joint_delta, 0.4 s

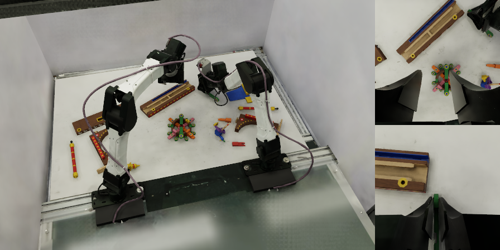R joints 12 123 65 26 -18 -10, 507 -153 23, 73 46 -50, 54 -84 0, 8. L joints -44 110 108 -52 -19 -23, 371 11 221, 63 -15 -76, -24 -97 0, 50. Camera -595 162 1148, 61 -14 -78, -22 -98 0

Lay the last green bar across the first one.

R505427526406501499492 L500500501500500500501
